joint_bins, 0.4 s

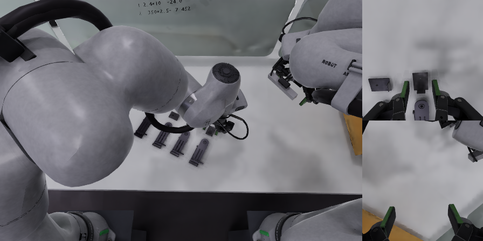R joints 19 -27 -19 -152 -11 126 -120, 386 -309 236, 0 0 -100, 77 63 0, 90. L joints -44 26 -4 -128 4 153 -23, 362 -101 24, 0 0 -100, -45 -89 0, 44. Camera 3 2 849, 43 1 -90, 0 -100 -1

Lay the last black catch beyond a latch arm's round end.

128 128 128 128 128 128 128 255 132 92 126 117 121 104 135 208
